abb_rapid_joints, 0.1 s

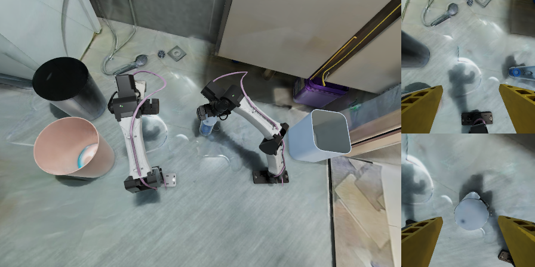R joints 52 124 135 -87 3 35, 287 39 213, 19 15 -97, 29 -95 -9, 94. L joints 12 76 97 -82 7 11, 277 346 310, 49 -3 -87, -2 -100 2, 94. Camera -119 185 1045, 34 -10 -93, -4 -99 10
T_ROB_R: MoveAbsJ [52.0,123.5,134.9,-87.3,3.4,35.3], vmax, fine, tool0;
T_ROB_R: g_MoveTo 94.4;
T_ROB_L: MoveAbsJ [11.6,76.3,97.2,-82.2,6.9,10.7], vmax, fine, tool0;
T_ROB_L: g_MoveTo 94.4;

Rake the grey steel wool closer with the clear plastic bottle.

T_ROB_R: MoveAbsJ [52.5,124.2,135.3,-88.6,3.6,35.7], vmax, fine, tool0;
